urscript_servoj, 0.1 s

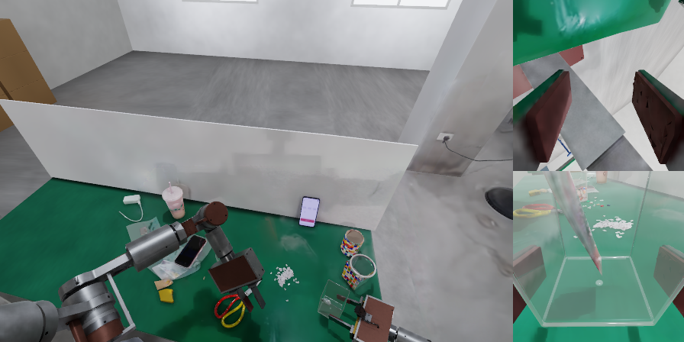R joints 92 -85 -63 -48 84 79 -125, 373 -269 69, 52 81 -26, 84 -55 -3, 70. L joints -120 -99 142 -56 -69 86 -29, 345 2 170, -58 -51 -63, 0 -78 63, 39. Torso joints 168. Base. Camera 59 -2 950, 75 0 -66, 0 -100 0
servoj([1.5998, -1.4858, -1.0917, -0.8318, 1.4632, 1.3741, -2.1864]) # right
rq_move(44) # right
servoj([-2.0981, -1.7292, 2.4722, -0.9743, -1.2035, 1.5074, -0.5087]) # left
rq_move(137) # left
set_torso([0.168])
set_base([0.000, 0.000, 0.0000])

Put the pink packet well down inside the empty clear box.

servoj([1.5574, -1.4755, -0.9723, -0.7486, 1.5819, 1.3665, -2.3196]) # right
rq_move(167) # right
rq_move(143) # left
set_base([0.000, 0.000, 0.0001])
